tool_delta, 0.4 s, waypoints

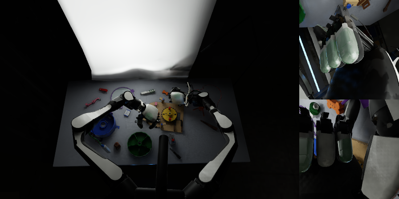R 190 1189 603, 4 96 28, 100 -6 7, 21, tips 44 94 64, 48 51 72, 19 76 -1, 32 72 -13, 47 73 -29. L -25 1099 330, -15 75 -64, 99 13 -7, 35, tips 14 -101 67, 19 -43 74, 9 -76 -4, 27 -74 -14, 44 -77 -30. Camera 1209, 0 91 42, 100 0 0

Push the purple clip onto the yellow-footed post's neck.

R499499512500500499498t500500500i500501500 L500500500500500500506t500501500i500499500l500500500
